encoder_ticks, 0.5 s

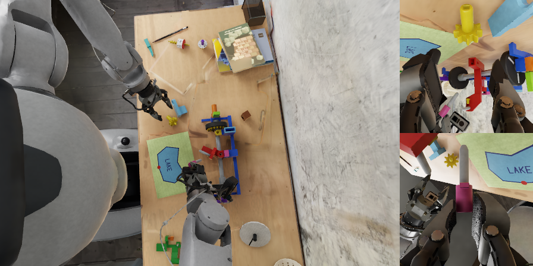R joints 23 -62 -47 -112 107 15 8, 289 17 153, -10 64 -77, -46 -71 -53, 16. L joints -47 3 101 -132 -132 -7 14, 206 232 81, 36 -44 -82, 78 62 1, 46. Camera 310 -26 949, 2 19 -98, 99 -10 0
2312,1346,1508,779,3266,2216,2138,16,1510,2082,3191,545,545,1968,2205,46

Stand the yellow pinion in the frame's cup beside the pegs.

2334,1416,1537,896,3747,2415,2086,0,1520,2131,3189,555,565,1972,2213,46
